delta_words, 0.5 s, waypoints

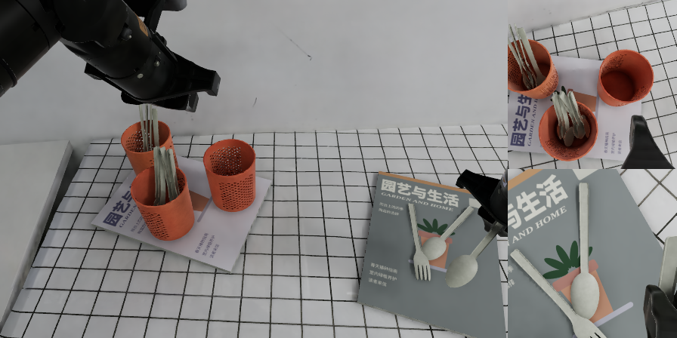R 336 464 296, 26 95 19, 65 -2 -76, 9. L -103 274 370, 16 83 54, 96 -1 -27, 26. Camera 580, -3 74 67, 100 4 0

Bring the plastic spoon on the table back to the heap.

R right 13 down 68 away 84 tipnear 11 ccw 1 tipleft 15 close 9 L right 0 open 1
